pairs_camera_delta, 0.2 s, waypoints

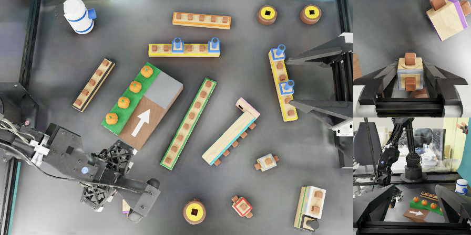R 186 -55 462, -100 -6 -5, 5 -96 28, 61. L -144 143 738, 2 24 97, -49 85 -20, 30. Camera 774, -4 -25 -97

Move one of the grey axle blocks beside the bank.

L: position x=+16 y=-9 z=+13 rotation rx=-0.5 ry=+0.9 rz=+1.3 grip=-30
